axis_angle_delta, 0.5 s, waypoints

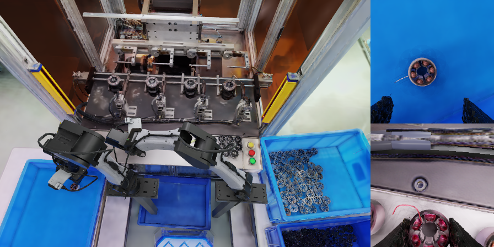R 219 228 150, 60 11 -79, 17 -98 -1, 36. L 30 501 86, -29 29 -91, 41 90 15, 63. Camera -196 6 1076, 47 1 -88, 4 -100 1

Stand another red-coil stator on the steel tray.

right position: 0.3 -0.4 -0.1; rotation: -1.00 0.01 -0.07 1.0; gripper: 2.7
left position: -0.1 0.1 -0.2; rotation: -0.89 -0.26 0.38 0.5; gripper: 6.2
